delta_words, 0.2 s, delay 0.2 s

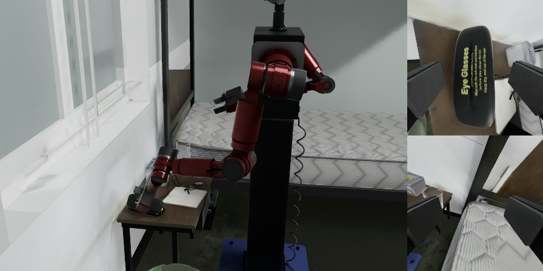R 69 644 2213, -91 40 14, 2 -30 96, 78. L -237 838 1554, -31 67 68, 30 -61 74, 76. Camera 913, 0 34 94, 100 0 0

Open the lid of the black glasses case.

R close 1 L right 8 up 18 away 16 tipnear 15 cw 1 tipleft 6 close 1
